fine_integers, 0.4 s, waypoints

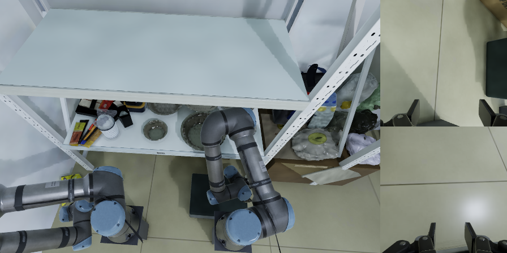R 227 -433 -312, -24 -55 -80, -97 15 19, 40. L 124 357 -269, 30 -65 -70, 5 -72 69, 75. Camera -88 -47 1029, 52 2 -85, 6 -100 2
22742,-43330,-31223,17032,-18769,3379,3969,12392,35715,-26928,23625,2118,3398,7460

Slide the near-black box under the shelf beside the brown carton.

22740,-42054,-30654,17133,-18834,3299,4024,12085,36054,-27328,23609,2151,3601,7423
